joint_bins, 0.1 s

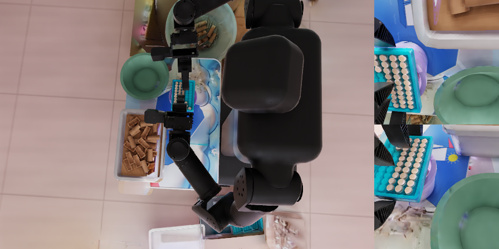R joints -1 -50 22 -109 -114 68 -39, 236 -170 100, -5 47 -88, 11 -87 -47, 53. L joints -13 22 -49 -105 114 40 68, 248 -78 101, -1 -48 -88, 1 -88 48, 54. Camera 208 222 1397, 1 -17 -99, -100 -6 0

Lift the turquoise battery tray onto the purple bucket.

128 128 128 129 129 128 129 252 128 128 128 128 128 128 128 253
